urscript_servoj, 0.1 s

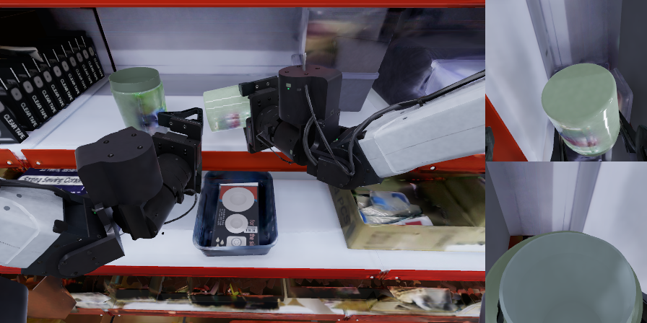R joints 48 93 47 38 21 90, 361 6 113, 88 45 -13, -9 -10 -99, 82. L joints -57 77 19 56 -46 -84, 281 98 92, 98 -20 -2, 0 -14 99, 98. Camera -73 6 332, 77 2 -64, 2 -100 0
servoj([0.8442, 1.6232, 0.8246, 0.6620, 0.3706, 1.5761]) # right
rq_move(41) # right
servoj([-0.9979, 1.3369, 0.3294, 0.9710, -0.7951, -1.4596]) # left
rq_move(1) # left

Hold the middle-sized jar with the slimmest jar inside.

rq_move(146) # right
servoj([-1.0338, 1.3667, 0.3818, 0.9925, -0.8462, -1.5833]) # left
rq_move(0) # left
